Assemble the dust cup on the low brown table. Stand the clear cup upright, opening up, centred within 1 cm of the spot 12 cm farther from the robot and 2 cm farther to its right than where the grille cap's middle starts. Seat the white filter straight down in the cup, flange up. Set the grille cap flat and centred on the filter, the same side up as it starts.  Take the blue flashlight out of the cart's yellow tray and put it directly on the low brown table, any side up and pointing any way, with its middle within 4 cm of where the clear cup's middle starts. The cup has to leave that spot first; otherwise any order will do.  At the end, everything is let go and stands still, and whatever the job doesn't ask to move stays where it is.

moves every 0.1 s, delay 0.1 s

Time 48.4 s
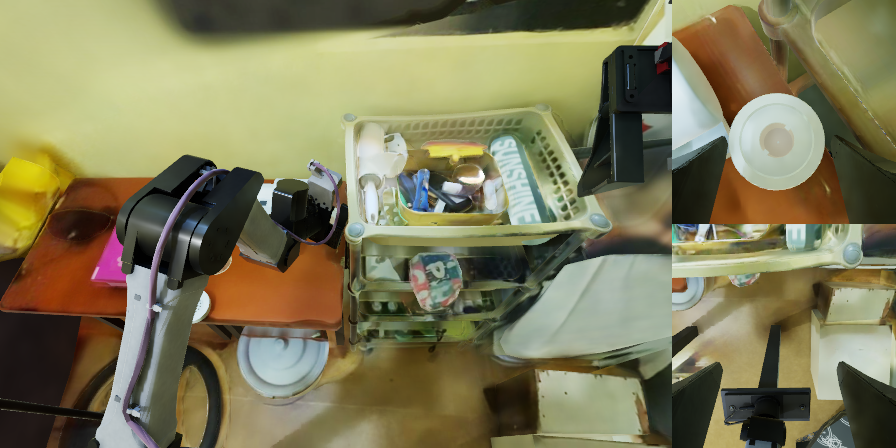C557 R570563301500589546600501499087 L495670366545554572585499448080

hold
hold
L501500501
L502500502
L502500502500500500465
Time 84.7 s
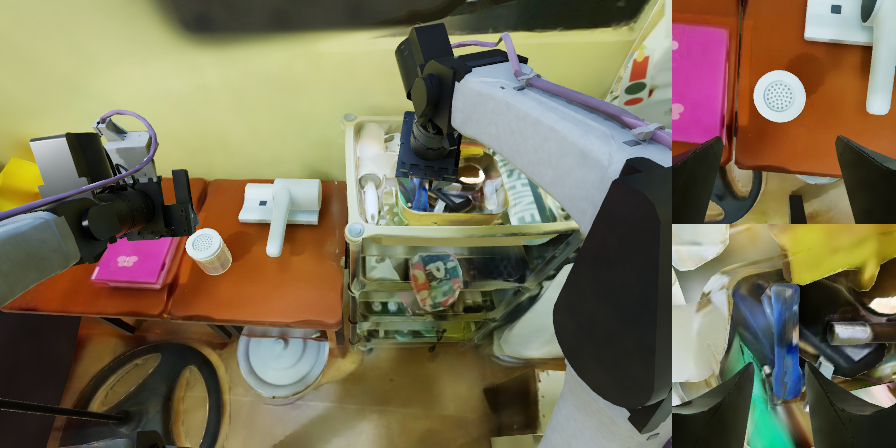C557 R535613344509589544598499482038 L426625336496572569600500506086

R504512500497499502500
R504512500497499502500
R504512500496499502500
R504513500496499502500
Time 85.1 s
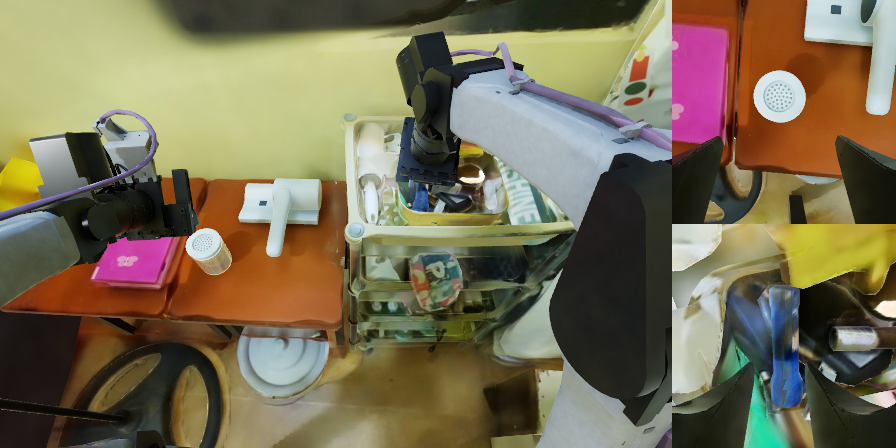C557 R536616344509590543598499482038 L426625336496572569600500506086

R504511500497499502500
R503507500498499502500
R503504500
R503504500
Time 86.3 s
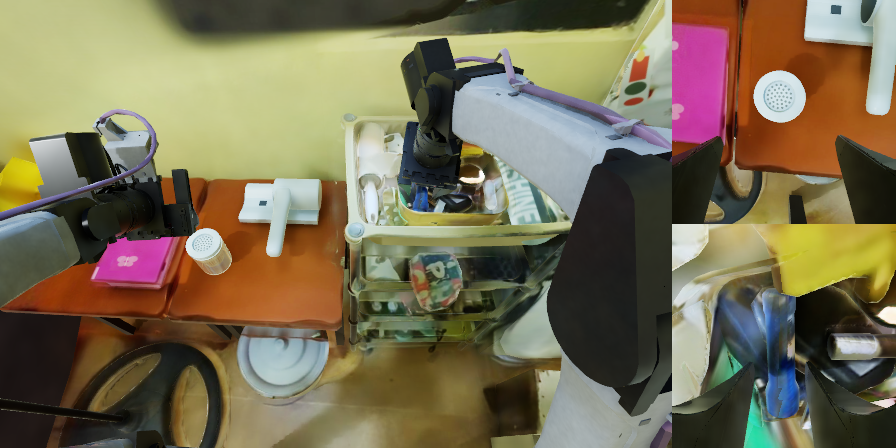C557 R536619344507591541598500482038 L426625336496572569600500506086

R500502500
R500502500
hold
hold
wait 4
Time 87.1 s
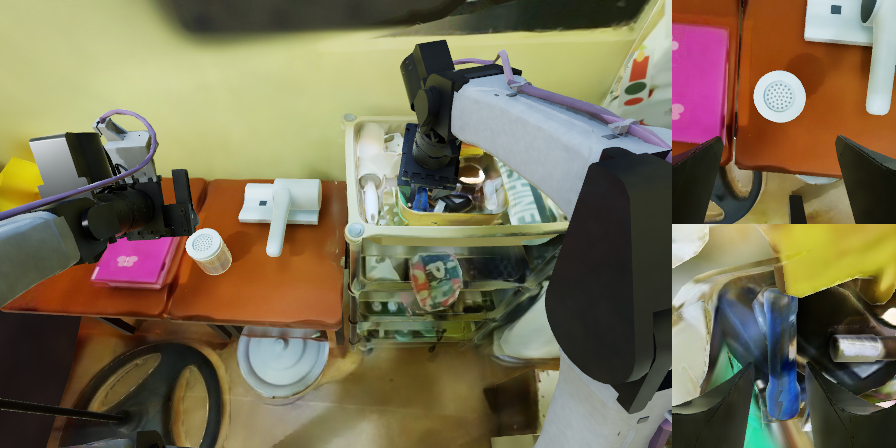C557 R536619344507591540599500483038 L426625336496572569600500506086

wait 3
R500502500
R500505500
R500505500
R500505498
R500504498
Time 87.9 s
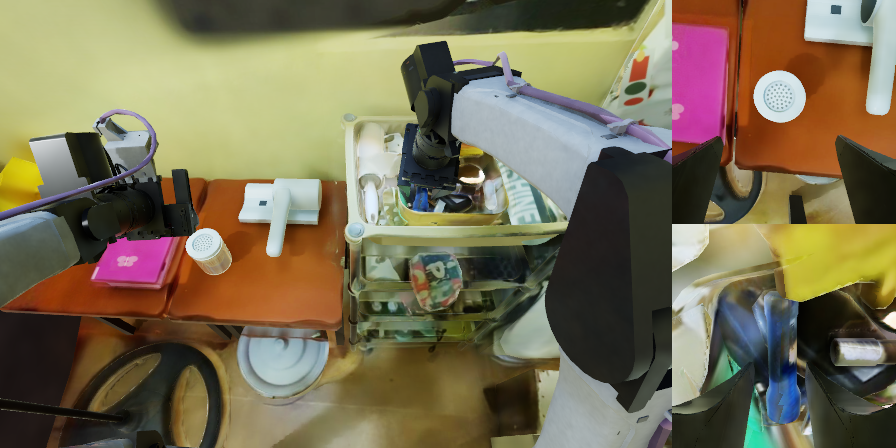C557 R536620344506591541599501483038 L426625336496572569600500506086

R500503498
R500502498
R501502498
hold
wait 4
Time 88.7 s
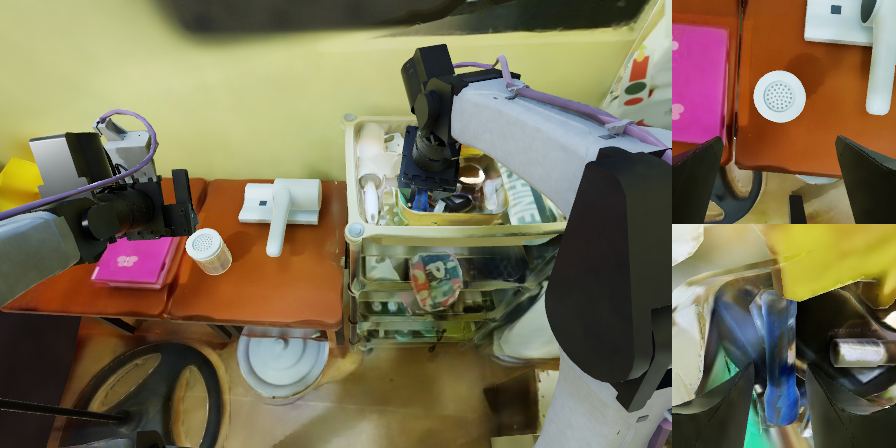C557 R537621344507591540599500483038 L426625336496572569600500506086

hold
hold
hold
R500499501500500500470
R500498501500500500470
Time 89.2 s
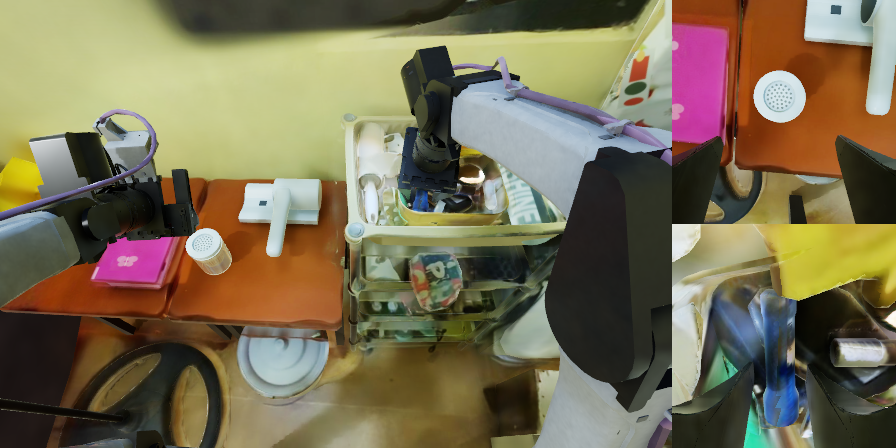C557 R537621344507592540599500483031 L426625336496572569600500506086

R500498501500500500484
R499498501500500500484
R499498501500500500484
R499486497
R498473493
R497452492
R495432496504500500490
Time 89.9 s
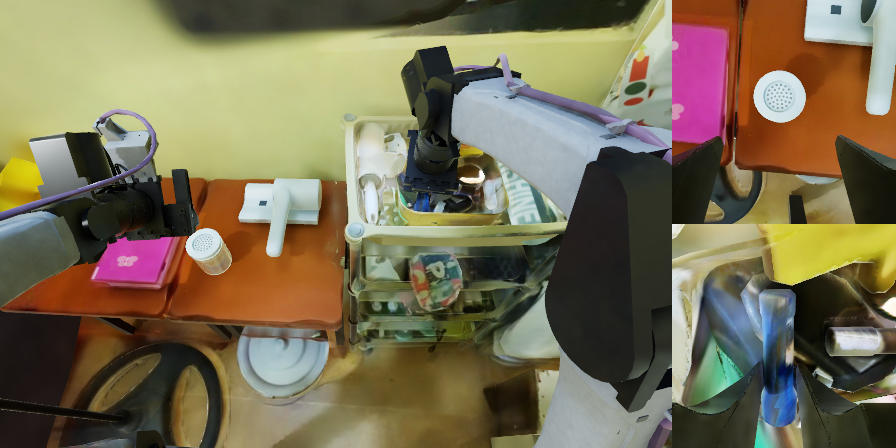C557 R537620340508594534599498483025 L426625336496572569600500506086

R485417504509498502490
R478412505511497502490
R466432501511494502490
R456455498509492502490
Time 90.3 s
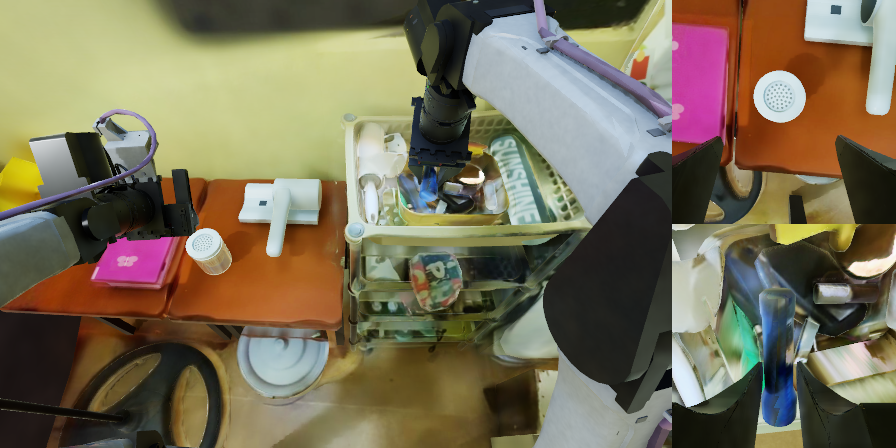C557 R535601339507594534599498485025 L426625336496572569600500506086

R453474491505492501490
R467480493504496501490
R468484495505496501490
R465488493504496500490
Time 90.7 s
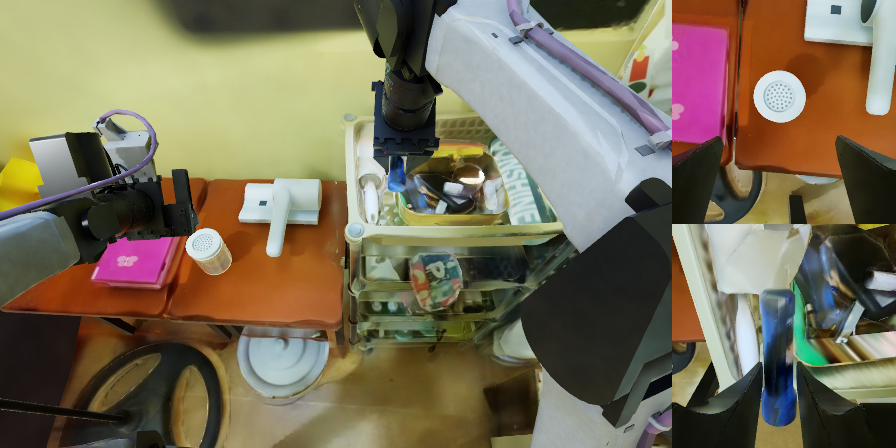C557 R522595337502593538600500496025 L426625336496572569600500506086

R459489492503494500490
R466490494503496500490
R466493495503496500490
R464494493502496499490
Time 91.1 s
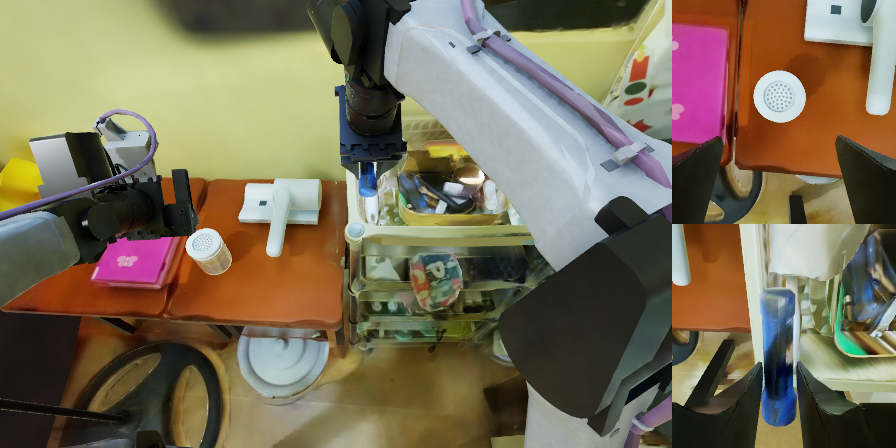C557 R510594334498592539600501504025 L426625336496572569600500506086

R459493493503495499490
R466494494503496500490
R467495493503496500490
R465495493502495500490
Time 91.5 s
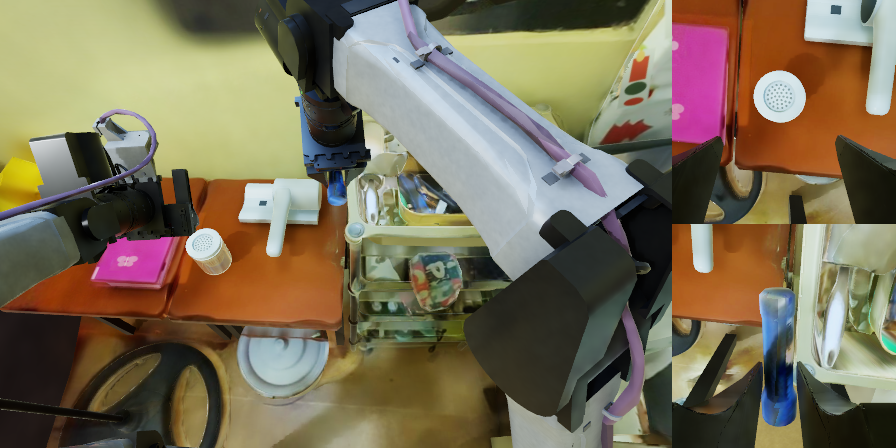C557 R499594331495592539599500512025 L426625336496572569600500506086

R460495493503494500490
R466496493503495500490
R469504492502496500490
R470511493502497500490
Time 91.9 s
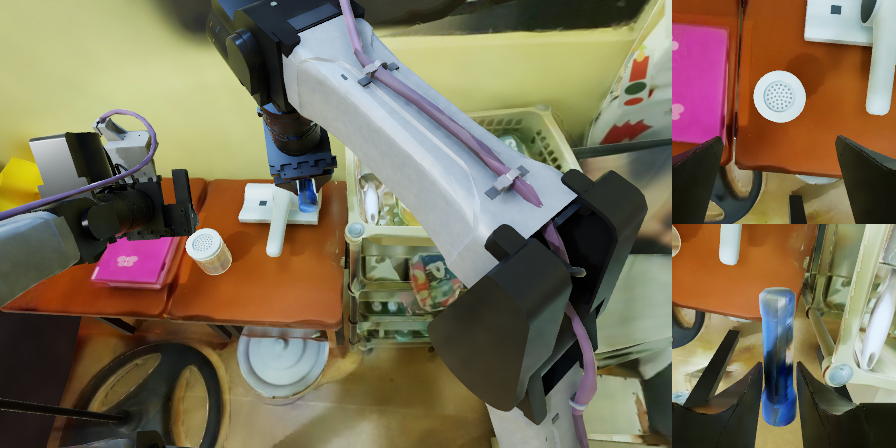C557 R488595329492592538598500520025 L426625336496572569600500506086

R465517494502496500490
R474514494502497499490
R483525494
R490533497501500499490
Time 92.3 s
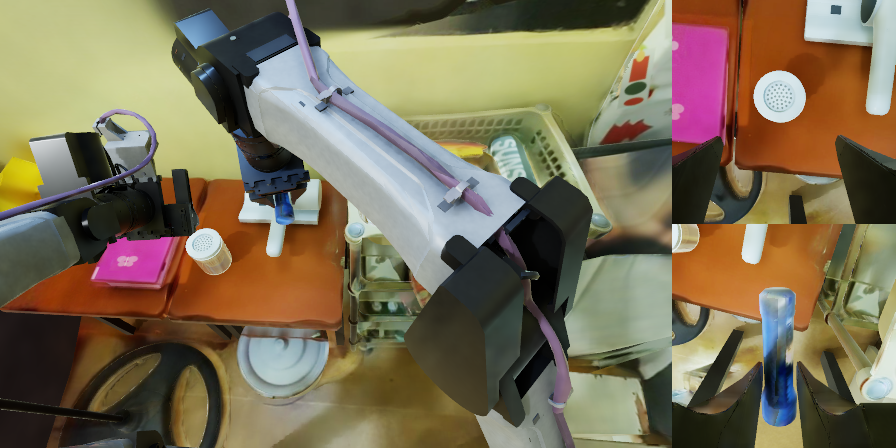C557 R479600327488591539597501526025 L426625336496572569600500506086

R493539495
R496521494
R497517495
R495520498503501501490
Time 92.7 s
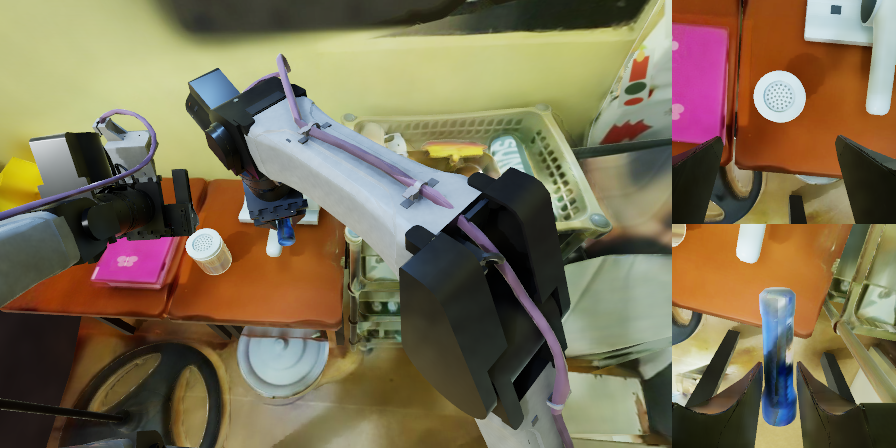C557 R478614327490592537596500527025 L426625336496572569600500506086

R498528496
R498516496
R498517496
R496523498503501501490
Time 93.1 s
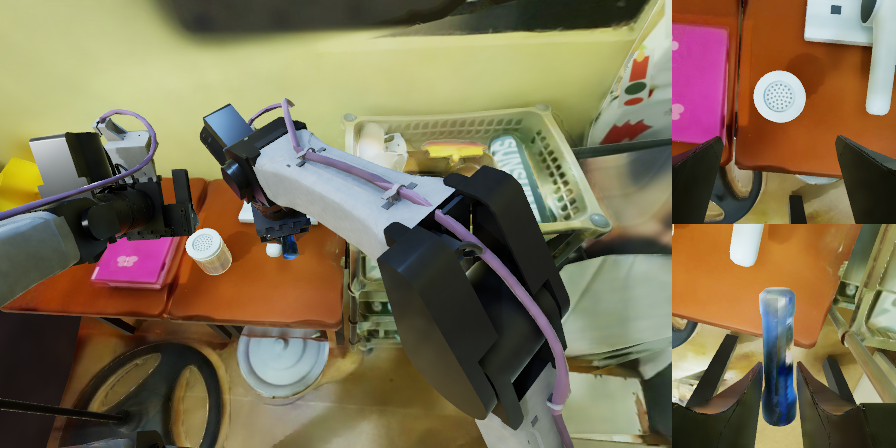C557 R478625327490592537596500527025 L426625336496572569600500506086

R498532496
R499523495
R498526495
R496533498
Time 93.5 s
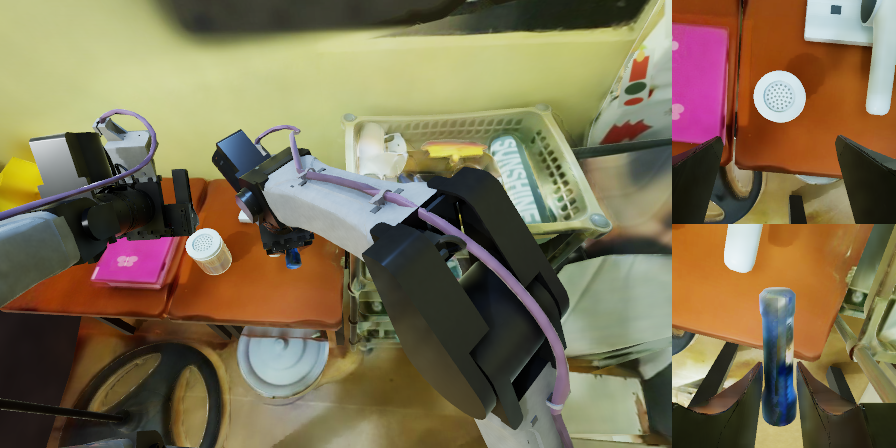C557 R478634327488591539596501527025 L426625336496572569600500506086

R498544496
R500536493499501497490
R500535493499501497490
R497534497
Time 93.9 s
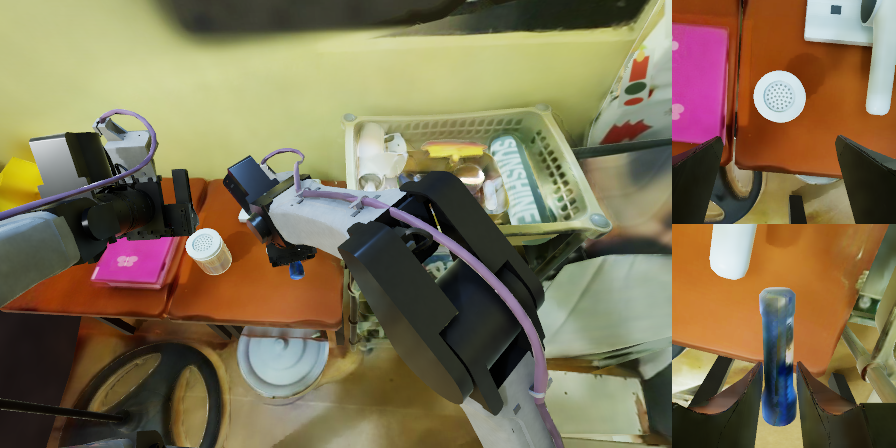C557 R478646326488591539596501527025 L426625336496572569600500506086

R497538497
R500534493499501497490
R500531493499501497490
R498524497
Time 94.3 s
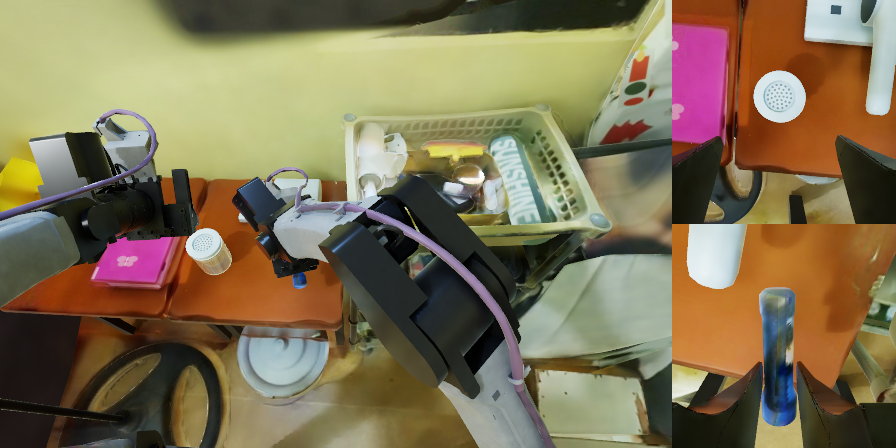C557 R478657326488591539596501527025 L426625336496572569600500506086

R497521497
R498520495
R498518496
R498515496
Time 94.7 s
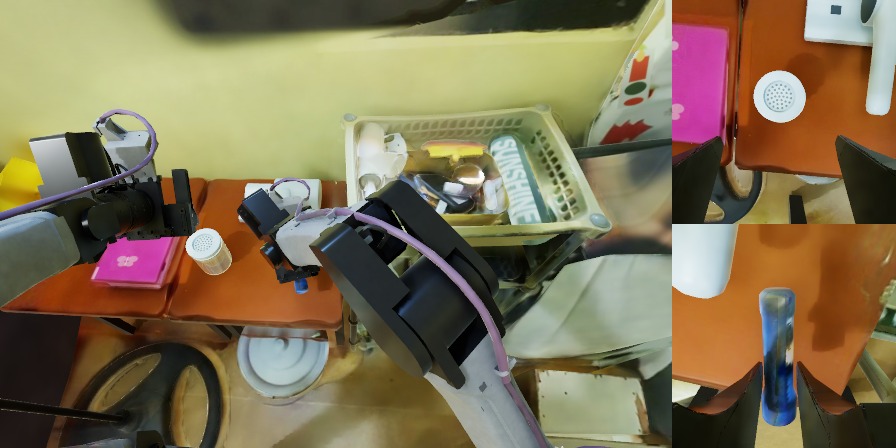C557 R478663326488591539596501527025 L426625336496572569600500506086

R498513496
R498512496
R498512497
R498513496
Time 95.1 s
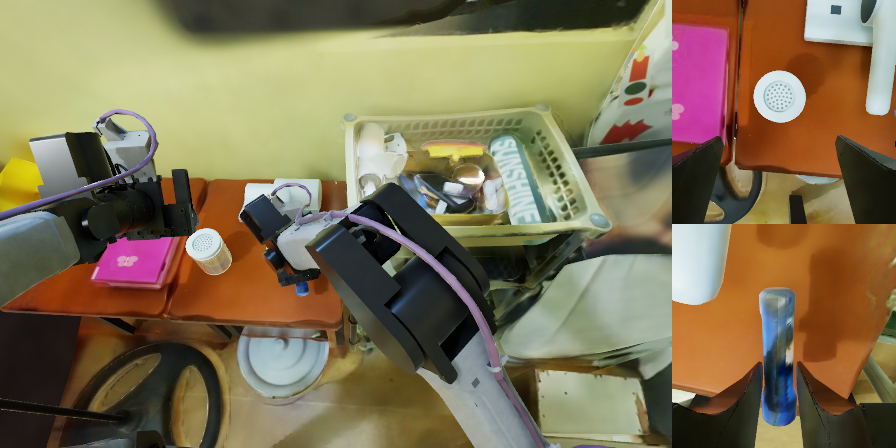C557 R478667326488591539596501527025 L426625336496572569600500506086

R498510496
R498506496
R497504497
R497503497
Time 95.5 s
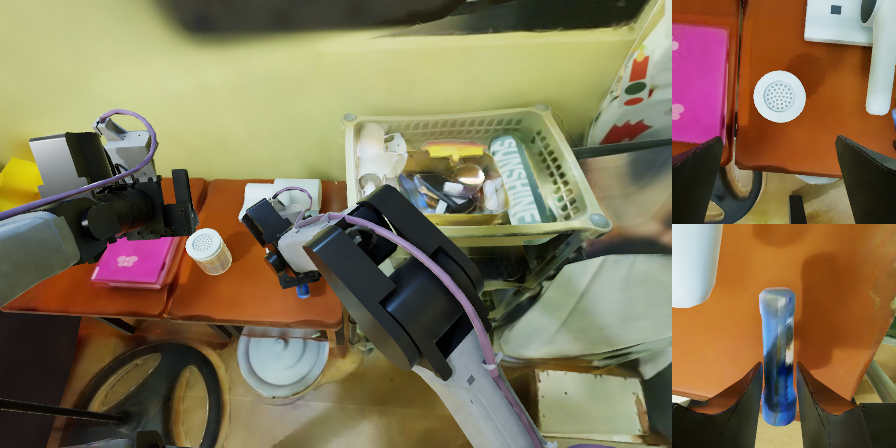C557 R478669326488591539596501527025 L426625336496572569600500506086

R497503497
R497503497
R497503497
R497503497
R497503498
R498502499
hold
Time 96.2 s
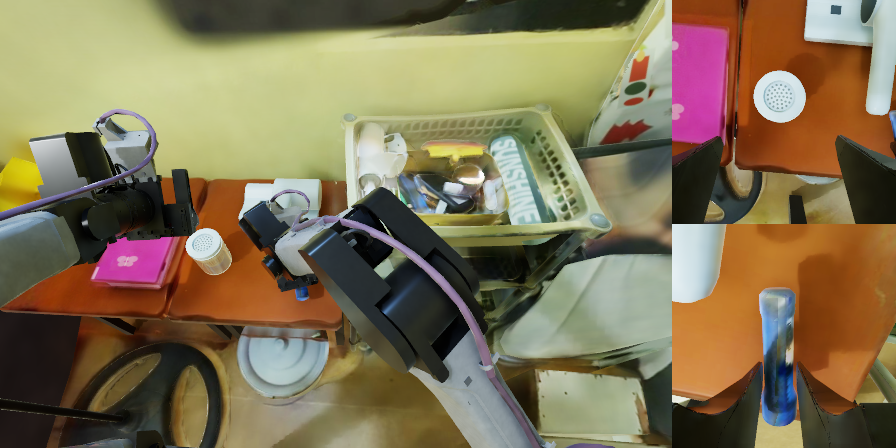C557 R478670325489591539596500526025 L426625336496572569600500506086

R499498502
R499498502
R499498502
R499498502
R499498502
R499498502
R499498502
R498498502
R499498501
R498498502
R499498501
R498498502
R499499501
R498498502
R499499501
R499501502
R499505502
R499507502
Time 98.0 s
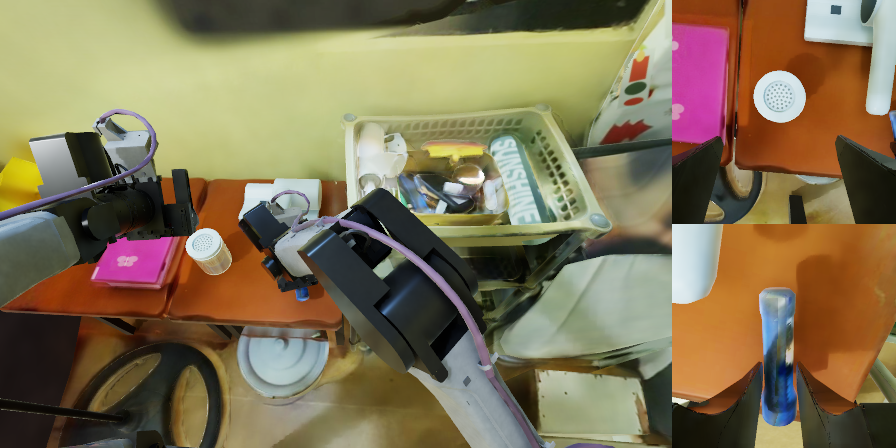C557 R478670325490591540597500526025 L426625336496572569600500506086

R500509502501500500490
R500509502
R500508502
R502509500
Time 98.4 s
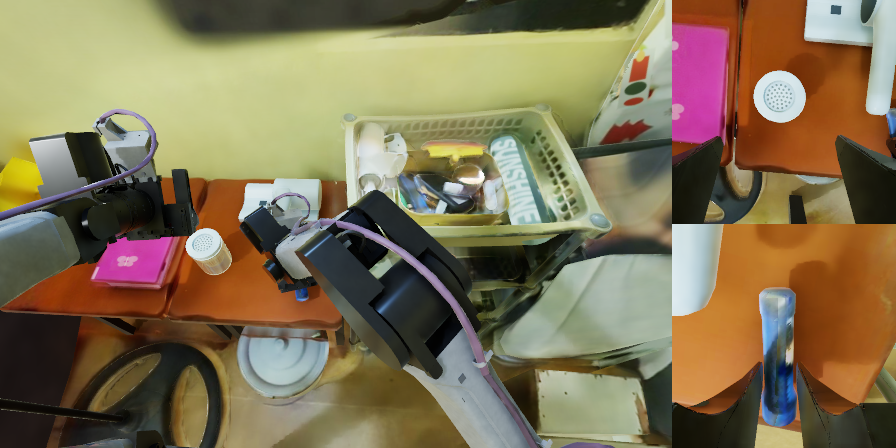C557 R477672326489591541597500526025 L426625336496572569600500506086

R502510500501500500490
R501509500
R503510498
R505513495
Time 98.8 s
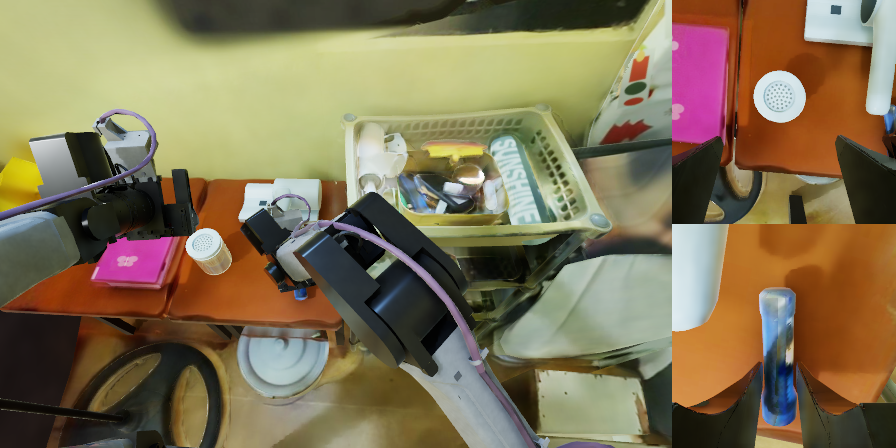C557 R476674327488589543597501526025 L426625336496572569600500506086

R506514495
R505514495499500498490
R505513496
R500500500500500500490
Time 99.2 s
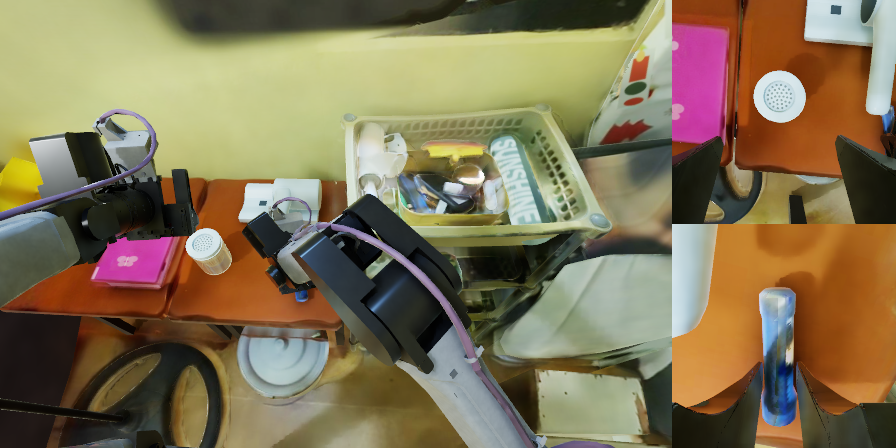C557 R477676327488589543597501525025 L426625336496572569600500506086

R500500500
hold
hold
R500500500500500499514
R500500500500500499513
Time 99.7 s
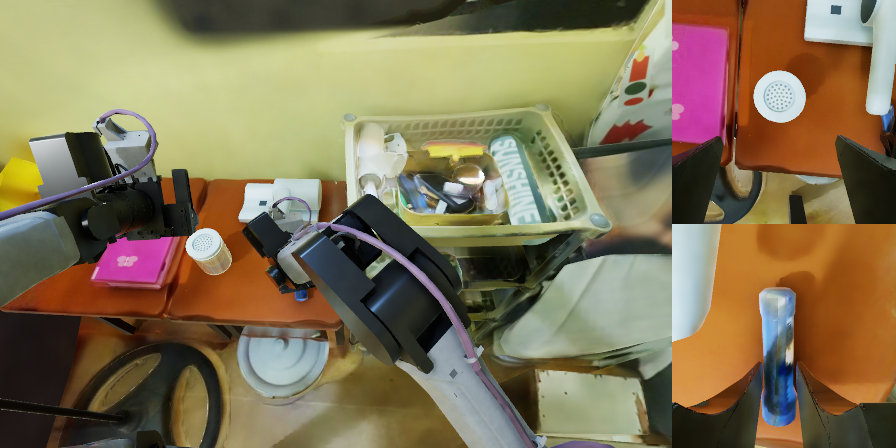C557 R476676327488589544597501525025 L426625336496572569600500506086

R497490503502500499511
R494481506504500500500
R490465510507500501500
R486449514509500502500
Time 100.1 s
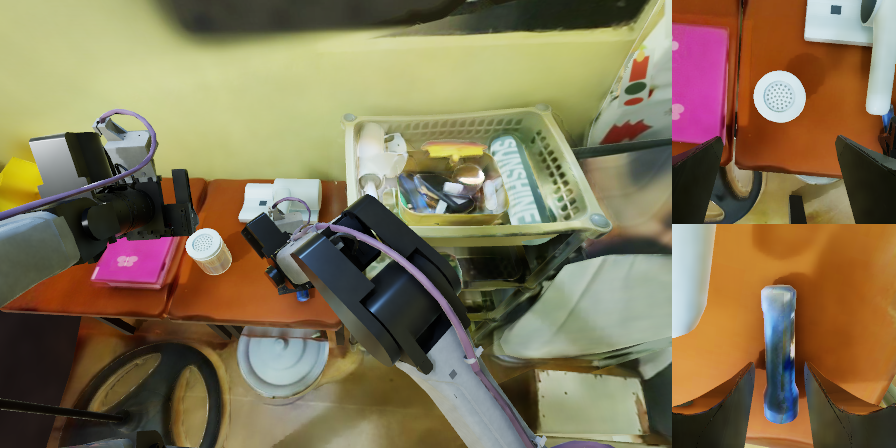C557 R477676327490589544597499525037 L426625336496572569600500506086

R485430516511500504500
R482415519512499506500
R485429517511499506500
R489432513509499505500
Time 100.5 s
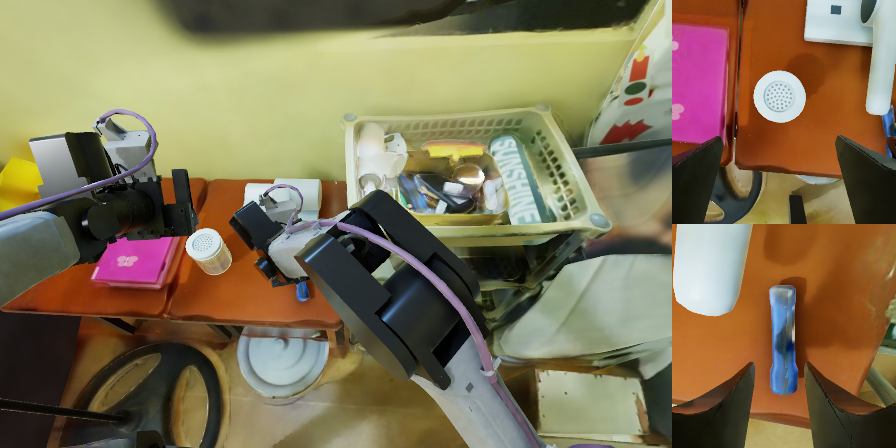C557 R475663329490587549597497525037 L426625336496572569600500506086

R494434507507499503500
R494445506506499503500
R489454510508499505500
R491466509506499504500
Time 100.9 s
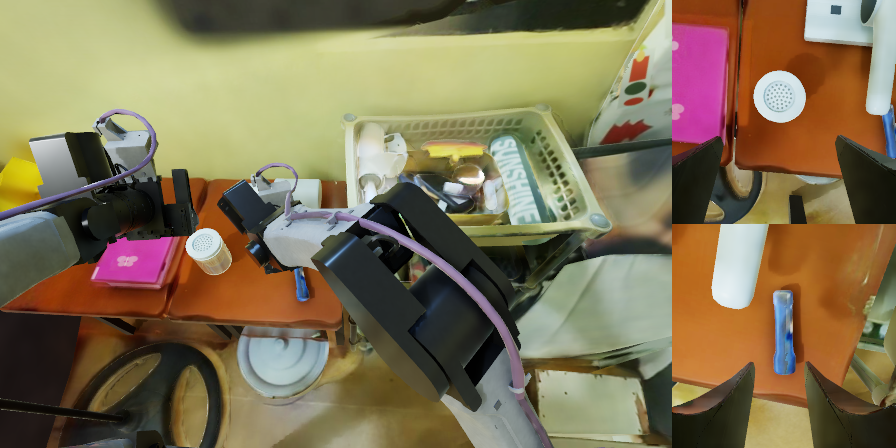C557 R475651330490585552597497524037 L426625336496572569600500506086

R494475505504499503500
R494477505504499503500
R494477505504499503500
R494477505504499503500
R494477505504499503500
R494477505504499503500
R494478505504499502500
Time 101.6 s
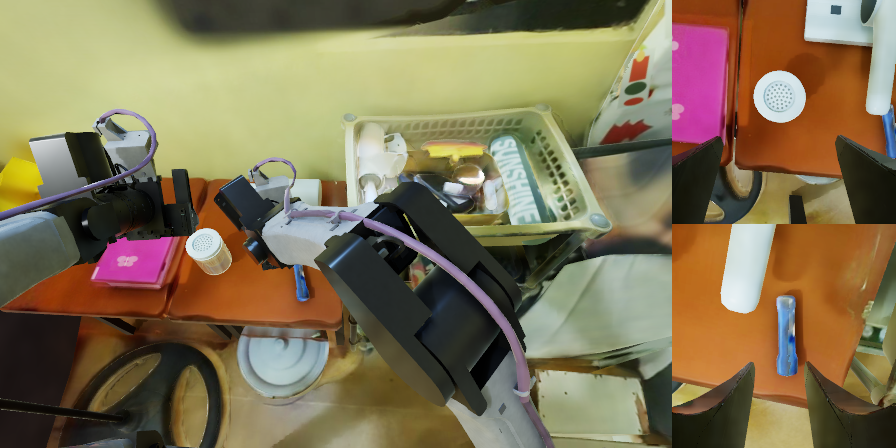C557 R474649330489584553597498524037 L426625336496572569600499506086

R496482504503499502500
R498490502
R500497500
hold
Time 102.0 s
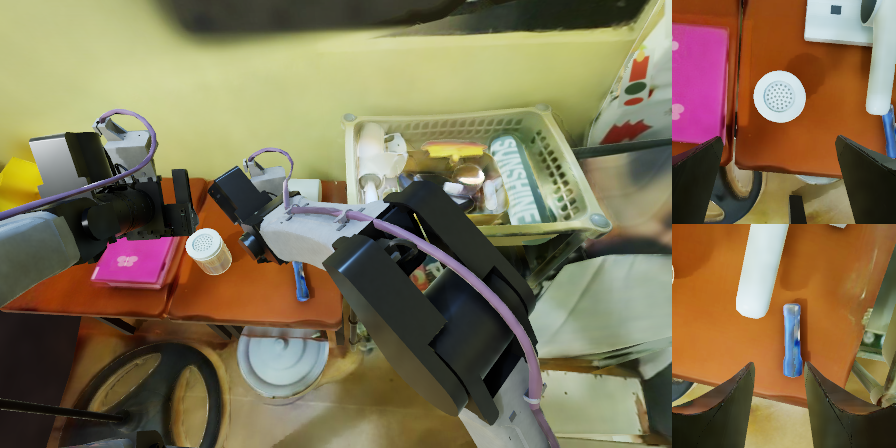C557 R473644332487582556597499524037 L426625336496572569600499506086

hold
hold
hold
hold
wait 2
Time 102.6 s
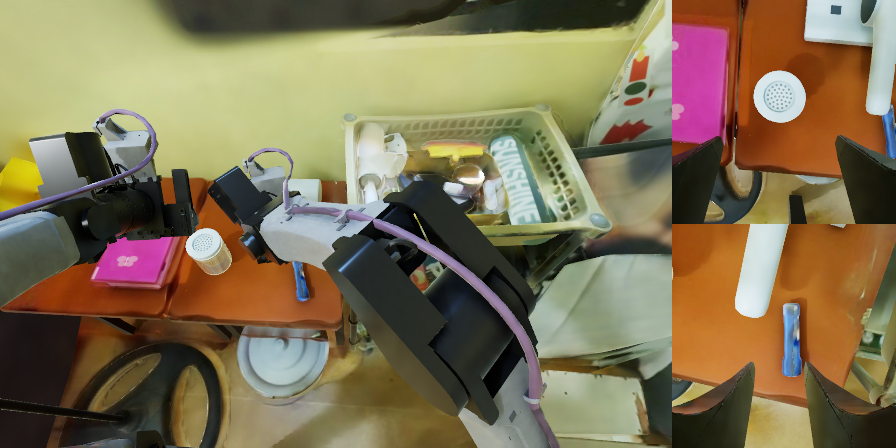C557 R473644331487582555597499525037 L426625336496572569600499506086

hold
hold
hold
hold
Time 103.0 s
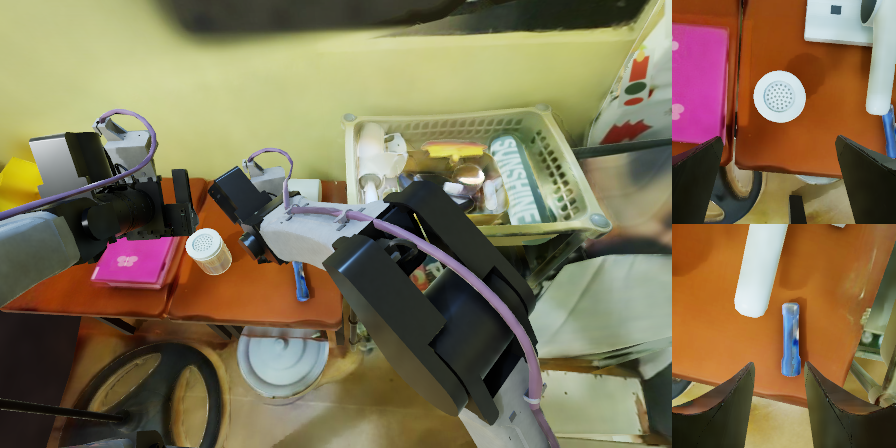C557 R473644331487582555597499525037 L426625336496572569600499506086

hold
hold
hold
hold
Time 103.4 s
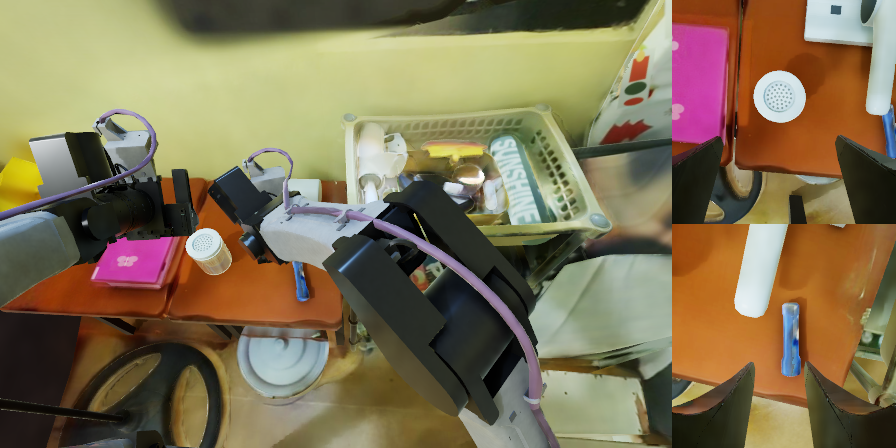C557 R473644331487582555597499525037 L426625336496572569600499506086

done
